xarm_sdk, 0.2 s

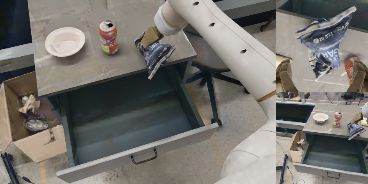R 622 -293 122, 38 3 -92, -7 100 0, 104. Camera 171 29 682, 45 -24 -86, -47 -88 0
arm.set_servo_cartesian([622.1, -293.3, 121.9, 180.0, 22.7, -176.3])
arm.set_gripper_position(460)

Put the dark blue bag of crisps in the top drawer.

arm.set_servo_cartesian([635.6, -290.9, 82.7, 179.8, 22.2, -176.3])
arm.set_gripper_position(439)
